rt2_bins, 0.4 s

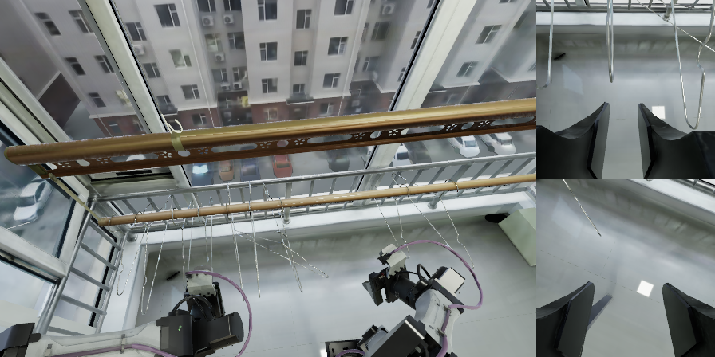R 189 -379 57, 72 37 -59, 44 -90 -1, 70. L 163 104 109, 85 1 -53, 2 -100 2, 29. Camera -41 -64 859, 63 -1 -78, -5 -100 -3

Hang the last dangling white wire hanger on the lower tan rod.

0 153 168 106 122 142 183 46 106 126 97 127 128 128 167
